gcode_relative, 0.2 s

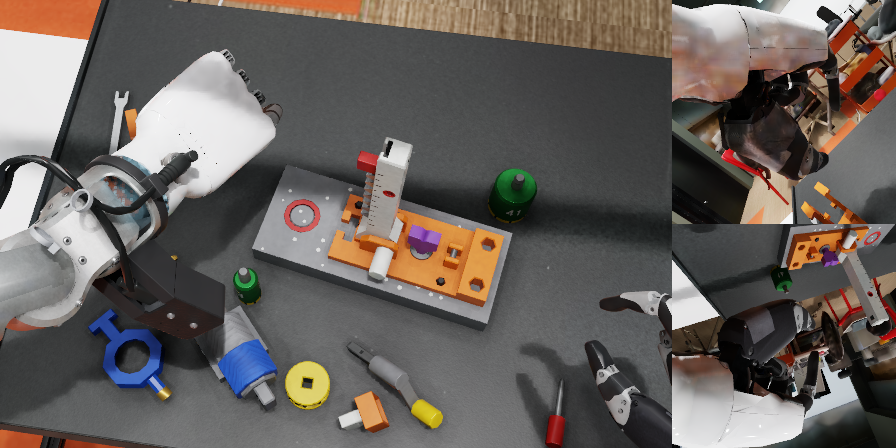R 283 -187 219, 56 71 -42, 64 -6 76, 28, tips 11 83 183, 0 126 182, -11 82 116, -28 85 117, -46 87 119. L 427 113 147, 47 20 -86, -67 72 -20, 48, tips 6 -71 186, -4 -137 182, -16 -84 118, -33 -83 117, -51 -87 118. Camera 93 -33 765, 40 6 -91, 14 -99 0

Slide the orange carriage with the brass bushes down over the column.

T1 G91 G1 X0.0 Y0.0 Z0.0 A0.0 B0.0 C0.0 S34.3
T2 G91 G1 X0.9 Y15.3 Z-9.0 A5.6 B-3.5 C-4.2 S55.4
